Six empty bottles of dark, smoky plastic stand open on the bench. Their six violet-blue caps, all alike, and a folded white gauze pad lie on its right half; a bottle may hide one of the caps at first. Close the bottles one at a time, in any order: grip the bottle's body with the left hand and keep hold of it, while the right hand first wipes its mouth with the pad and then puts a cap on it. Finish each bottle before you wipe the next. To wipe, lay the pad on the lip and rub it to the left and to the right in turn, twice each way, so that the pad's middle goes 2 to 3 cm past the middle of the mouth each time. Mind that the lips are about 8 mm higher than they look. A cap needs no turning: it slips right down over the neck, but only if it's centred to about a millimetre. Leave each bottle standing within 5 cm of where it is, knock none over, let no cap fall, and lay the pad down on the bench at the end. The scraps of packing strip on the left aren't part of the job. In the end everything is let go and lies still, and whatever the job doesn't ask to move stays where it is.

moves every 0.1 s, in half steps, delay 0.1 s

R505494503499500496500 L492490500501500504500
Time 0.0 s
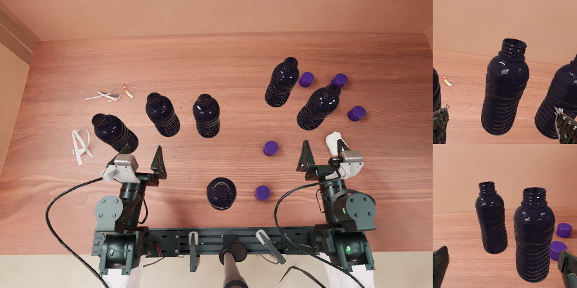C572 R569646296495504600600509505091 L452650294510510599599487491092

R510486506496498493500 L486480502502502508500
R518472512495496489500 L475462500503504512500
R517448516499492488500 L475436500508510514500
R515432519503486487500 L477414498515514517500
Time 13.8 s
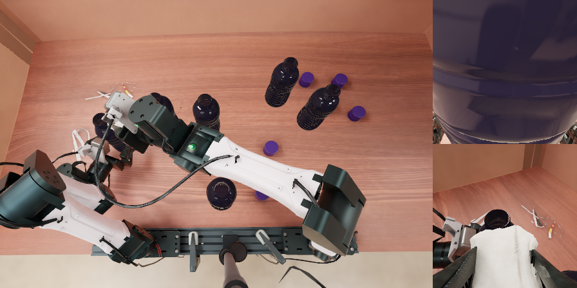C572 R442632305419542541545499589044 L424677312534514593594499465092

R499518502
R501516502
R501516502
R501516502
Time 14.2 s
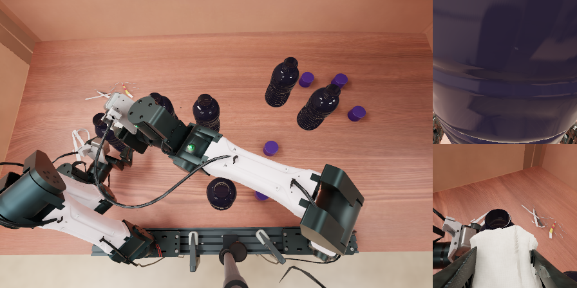C572 R442632305419542541545499589044 L424677312534514593594499465092

R501518502
R502516499
R502510499
hold
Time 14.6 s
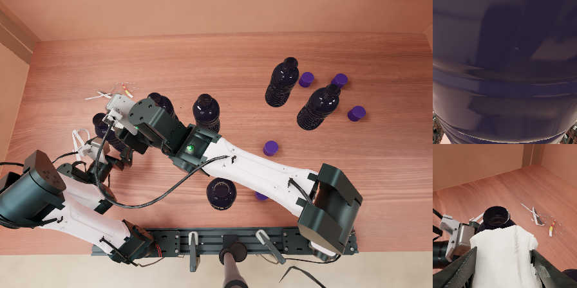C572 R442634305420543542546499589044 L424677312534514593594499465092

hold
hold
R476486510501500502500 L500500500500502500495
R449472519501500504500 L500500500500502500495
R444460523502500506500 L500500500500502500490
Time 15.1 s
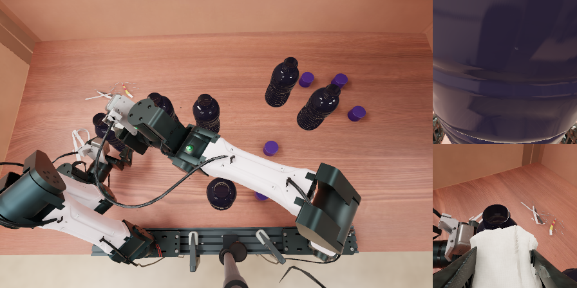C572 R439636306420544541546500589044 L424677312534514593594499465088

R436456525504500509500 L500500500499502498490
R431458528504500509500 L500500500500502500490
R433478528504500507500 L500498500500500500490
R444500523 L498498501500500500490
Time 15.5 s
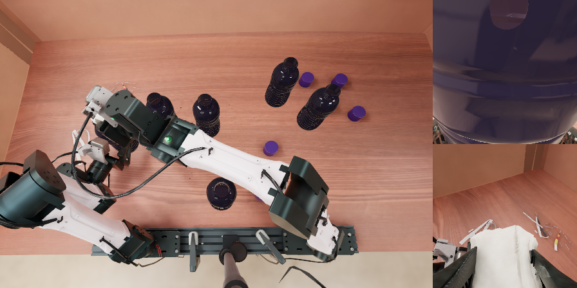C572 R429633310419542542546500589044 L424677312535514592593498465077

R465516515501500502500 L498498499500500500490
R482524509500500500500 L498498499500500500495
R491512506 L499502498500498500495
R493512504 L500504500500500500495
